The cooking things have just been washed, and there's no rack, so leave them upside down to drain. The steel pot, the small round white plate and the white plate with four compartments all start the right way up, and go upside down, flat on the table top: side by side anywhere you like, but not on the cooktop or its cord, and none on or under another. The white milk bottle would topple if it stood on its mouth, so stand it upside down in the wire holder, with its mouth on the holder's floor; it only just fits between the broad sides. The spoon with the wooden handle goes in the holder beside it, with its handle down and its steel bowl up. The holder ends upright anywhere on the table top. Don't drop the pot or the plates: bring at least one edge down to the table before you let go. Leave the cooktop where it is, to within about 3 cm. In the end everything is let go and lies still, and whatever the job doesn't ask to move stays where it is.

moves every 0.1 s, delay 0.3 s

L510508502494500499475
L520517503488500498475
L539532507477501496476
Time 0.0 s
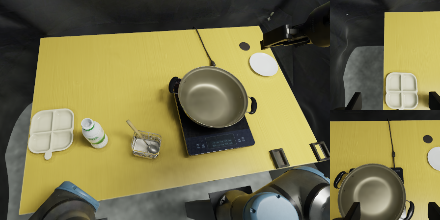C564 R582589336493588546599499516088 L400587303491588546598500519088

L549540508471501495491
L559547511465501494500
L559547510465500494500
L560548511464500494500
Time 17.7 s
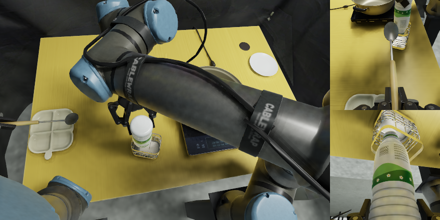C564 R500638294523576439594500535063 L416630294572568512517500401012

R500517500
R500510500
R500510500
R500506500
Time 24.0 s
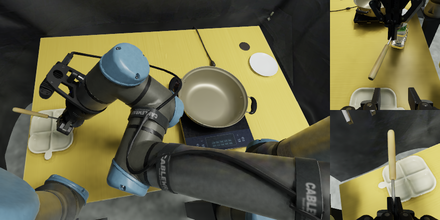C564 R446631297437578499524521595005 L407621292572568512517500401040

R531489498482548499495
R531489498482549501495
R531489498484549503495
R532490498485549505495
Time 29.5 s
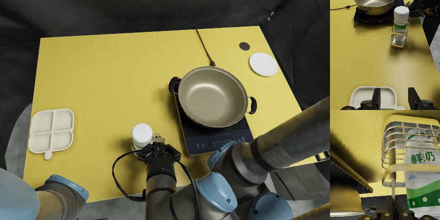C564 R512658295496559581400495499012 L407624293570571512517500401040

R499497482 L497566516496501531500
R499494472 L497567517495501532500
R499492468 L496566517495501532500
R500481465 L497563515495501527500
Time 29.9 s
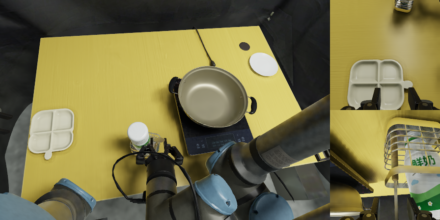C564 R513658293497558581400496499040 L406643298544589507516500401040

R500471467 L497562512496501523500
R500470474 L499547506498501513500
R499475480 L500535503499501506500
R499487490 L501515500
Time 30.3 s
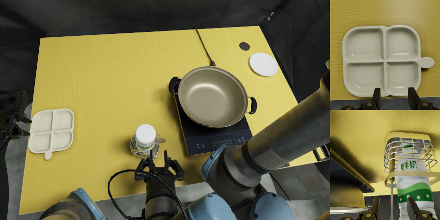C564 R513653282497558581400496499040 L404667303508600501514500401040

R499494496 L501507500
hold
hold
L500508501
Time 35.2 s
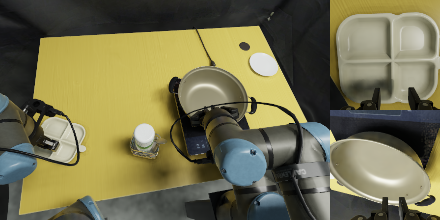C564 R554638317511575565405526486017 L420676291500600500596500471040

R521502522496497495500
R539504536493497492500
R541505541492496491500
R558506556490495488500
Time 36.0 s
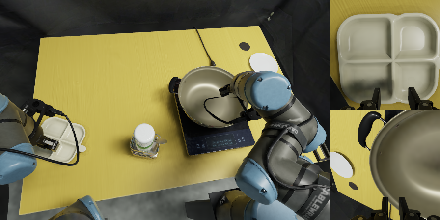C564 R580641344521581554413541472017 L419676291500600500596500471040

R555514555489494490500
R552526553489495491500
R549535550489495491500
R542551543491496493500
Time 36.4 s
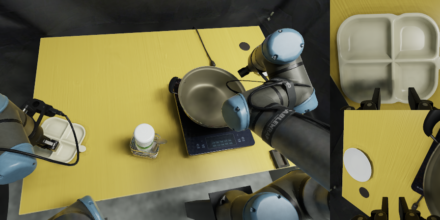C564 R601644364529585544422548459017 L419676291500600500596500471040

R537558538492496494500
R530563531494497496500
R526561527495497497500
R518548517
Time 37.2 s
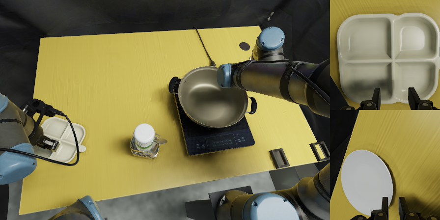C564 R627677390538587532433549444017 L419676291500600500596500471040

hold
R504508504
R508516508
R511520510
R510517509
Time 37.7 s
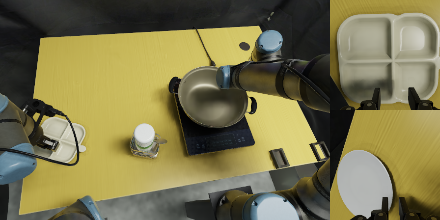C564 R628681391538587532433549444017 L419676291500600500596500471040

R508512507
R507510506
R503505504
R501503502
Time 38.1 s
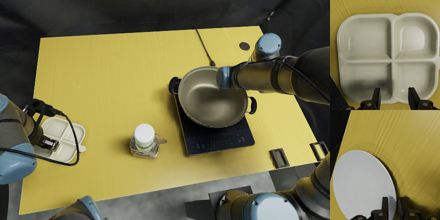C564 R632687394538587532433549444017 L419676291500600500596500471040

R499500501501500500483
R500501501501500500483
R500501500500500500483
R500502499499500500493
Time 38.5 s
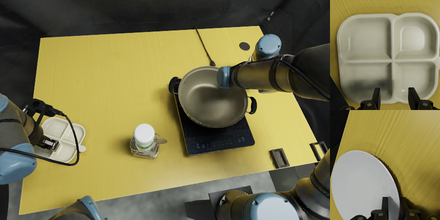C564 R633688395538587532433549444017 L419676291500600500596500471040

R500501499499500500493
R500500500500500500493
hold
R501488501
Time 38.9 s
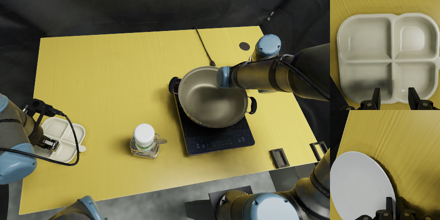C564 R633688395538587532433549444007 L419676291500600500596500471040

R502476502
R503456504
R504446505500500501494
R501441502496501510495
R497444498492502518500
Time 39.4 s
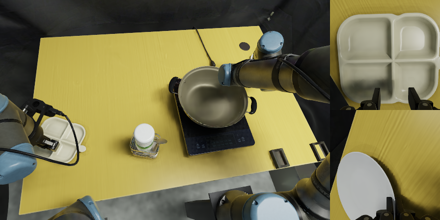C564 R633684395538587531433549444006 L419676291500600500596500471040

R492449493487504528500
R490454491484505531500
R489459490482505534497
R488462490482505533497
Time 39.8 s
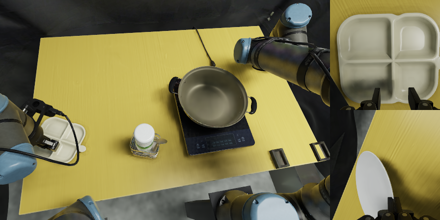C564 R633664395525594524426535442003 L419676291500600500596500471040

R488471489482504533497
R489477490481504532497
R489486490480504532497
R489490490479504532497
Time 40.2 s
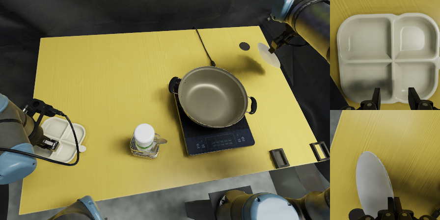C564 R629650391485599501418488444003 L419676291500600500596500471040

R489497490479504532497
R490500490479503532497
R492505492480502528497
R494508493482502526497
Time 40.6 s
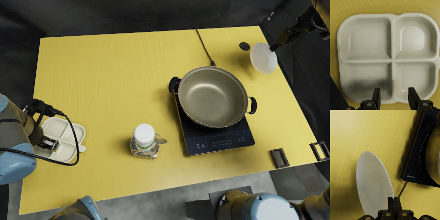C564 R625645387446582479429443458003 L419676291500600500596500471040

R500515498488501516497
R504521501494501509497
R505515502
R503507500
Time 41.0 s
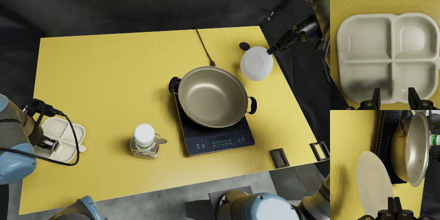C564 R622647384422551465454414478003 L419676291500600500596500471040

hold
hold
hold
R505506503
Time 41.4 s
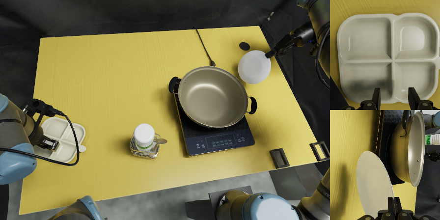C564 R623651384419546463458411481003 L419676291500600500596500471040

R509513504
R514518506
R515519505
R514514506
R512511504
R510507504
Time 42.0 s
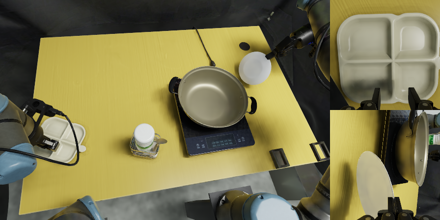C564 R626656386419546464458411480003 L419676291500600500596500471040

R509507504
R506504503
R503502501
hold
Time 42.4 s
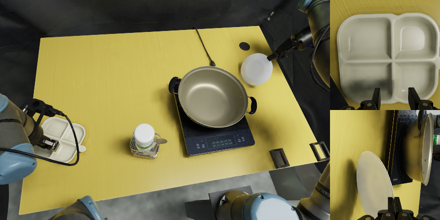C564 R631659388419546464458411480003 L419676291500600500596500471040

hold
hold
R505504502501500497537 L512498499502500506495
R511508505502500494537 L523496499503501511495
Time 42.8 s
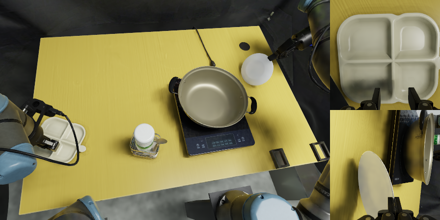C564 R632660388419546464458411480003 L419676291500600500596500471040

R517516508504500491537 L546491498507501522495
R519519508504500490524 L557489497509501527500
R519527509505500490510 L566487496510501531500
R519532509505500490500 L562489497509501529500
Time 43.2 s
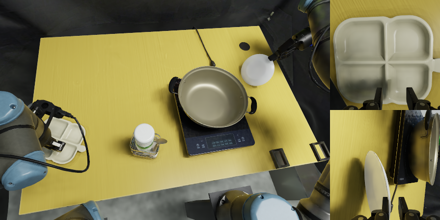C564 R634662389422551464454414479023 L425675291491600503595509471035

R516537508505500491500 L543501500507501523500
R513540505503500491500 L526514502506501517500
R508534503502500494500 L504524503503500508500
R505527502501500497500 L496525503501500504500
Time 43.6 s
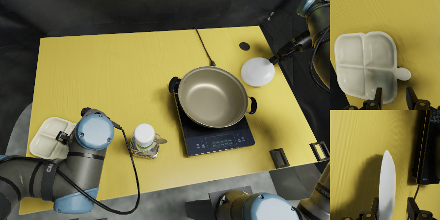C564 R641672393429562468444422473040 L446671289456589514585546473035

R506516504 L493516502
R511511505 L497507500
R515500507
R516494507
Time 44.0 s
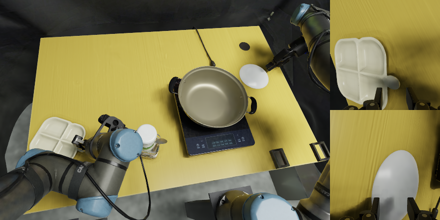C564 R644684394433568469438427471040 L449678291447583518579556475035

R515476507
R514463506
R511461505
R508470504
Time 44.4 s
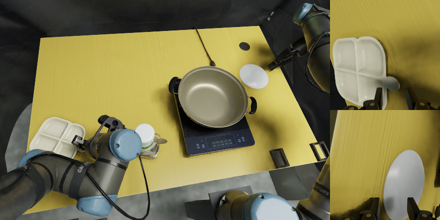C564 R649683396433568469439426472040 L449679291447583517579556474035

R504485502
R502494501
hold
hold
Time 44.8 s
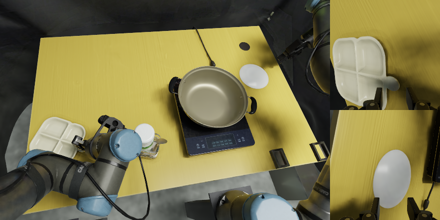C564 R653671398433568469439426472040 L449679290447583517579556474035

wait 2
L495506502
L490512504
L487515505
L489514504
L491511503
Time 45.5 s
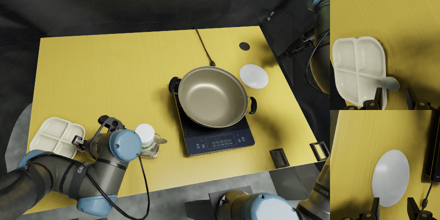C564 R653671398433568469439426472040 L448680291447583518579556474035

L492509502
L493507502
L493507502
L496505502
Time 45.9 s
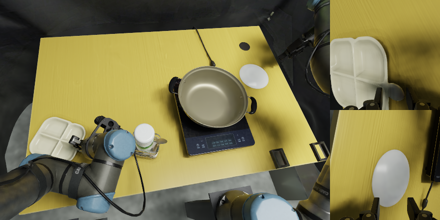C564 R653671398433568469439426472040 L444684292447583518579556474035

L498503501
L500501500500500499465
L500501500500500499465
L500500500500500500466
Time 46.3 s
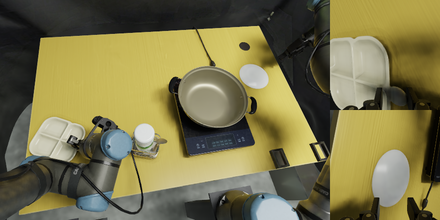C564 R653671398433568469439426472040 L442686293447583517579556474035

L500500501500500500481
L500500500500500500481
L500501500500500500481
L498489500
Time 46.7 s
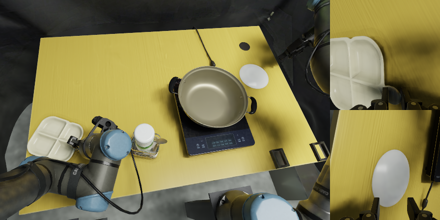C564 R653671398433568469439426472040 L442686293447583517579556474019

L496477501
L492458503
L489450505500500500484
L485444506500500500486
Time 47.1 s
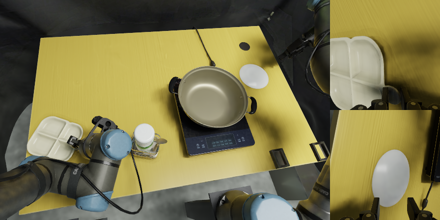C564 R653671398433568469439426472040 L442685293447583517579556474018

L483445506500500500488
L480446507500500500490
L478447508501500499492
L477450508499500496494
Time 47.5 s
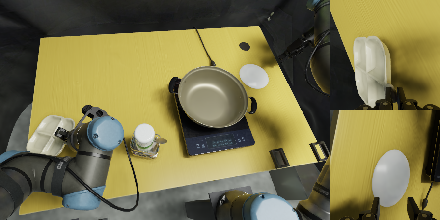C564 R653671398433568469439426472040 L437667294447583517579556474009

L479452506498500493500
L488466502494500484500
L497480499492500476500
L503492496489500470496
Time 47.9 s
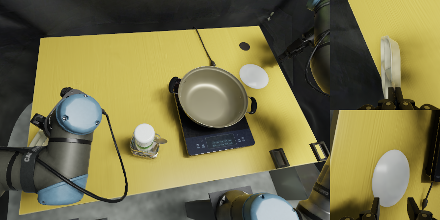C564 R653671398433568469439426472040 L430649297449585516580553473004

L504494496489501469496
L504494495489501468496
L504494496489501468496
L505494496489501468496
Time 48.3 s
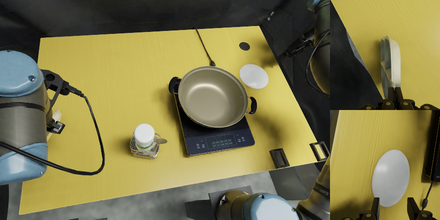C564 R653671398433568469439426472040 L429642296477597506592524469004

L505494495489501468496
L504494495490500467496
L504494495489500468496
L502498497490501470496
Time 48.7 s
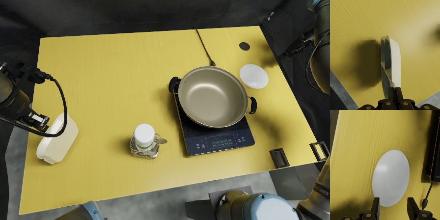C564 R653671398433568469439426472040 L430640294517598492593481467004

L501501497491501473496
L497512500495500483496
L495519501497500491496
L495516502
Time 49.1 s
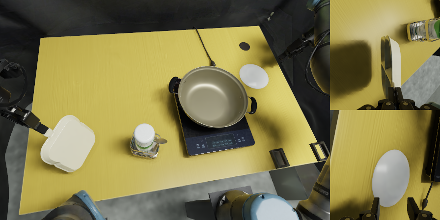C564 R653671398433568469439426472040 L432639293554582479577443472004

L497507500
hold
hold
hold
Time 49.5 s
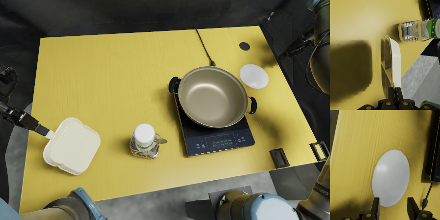C564 R653671398433568469439426471040 L431643293563574476569433474004

hold
L494509502
L488518505
L484522506
L485520506
L487515504
L488512504
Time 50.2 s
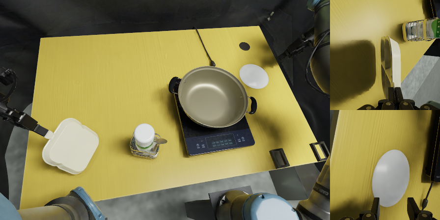C564 R653671398433568469439426471040 L428647294563574476569433474004

L493506502
L496503502
hold
hold
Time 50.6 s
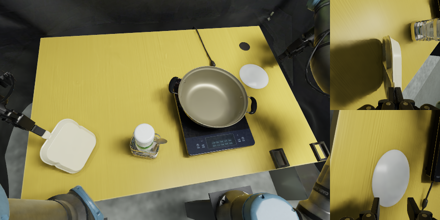C564 R653671398433568469439426471040 L423653295563574476569433474004

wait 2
L496505502500500500537
L492511503500500499537
L487518504499500498536
L485521505499500497524
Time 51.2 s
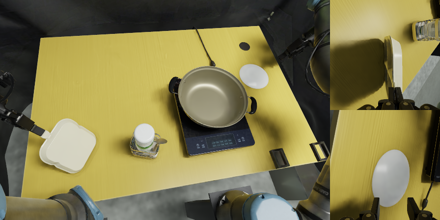C564 R653671398433568469439426471040 L423653296563574476569433474004

L481529507499500497512
L479534508499500497500
L479540508499500497500
L482541507499500497500
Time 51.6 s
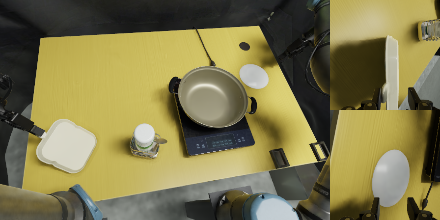C564 R653671398433568469439426471040 L418660297565572476568431475040

L486540505499500497500
L489537503
L493530502
L495524502
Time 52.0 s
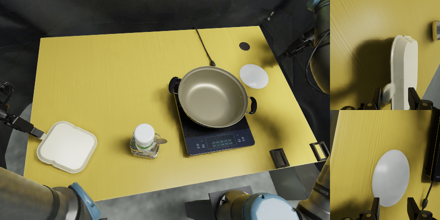C564 R653671398433568469439426471040 L411674300567569475565428476040

L491513503
L485506505
L482490506
L484480506
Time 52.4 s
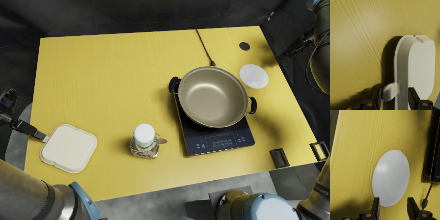C564 R653671398433568469439426471040 L408684301568569475564427476040

L491464507500499499500
L496455509
L521460516499499497500
L542471522499499496500
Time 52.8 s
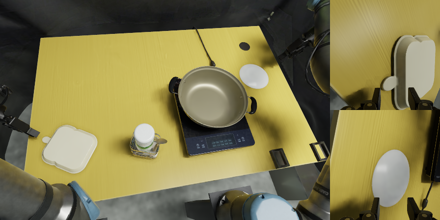C564 R653671398433568469439426471040 L402681303568568474564427476040

L565482528498498494500
L570482529499497494500
L575484530498498494500
L575484530498498494500
